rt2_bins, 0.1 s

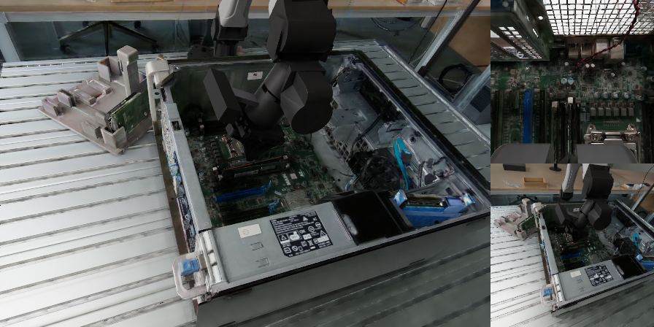R 358 161 64, 22 -34 -91, -84 -55 0, 0. Camera 746 186 497, -65 -6 -76, -25 96 15

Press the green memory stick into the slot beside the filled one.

0 128 128 128 128 128 128 255
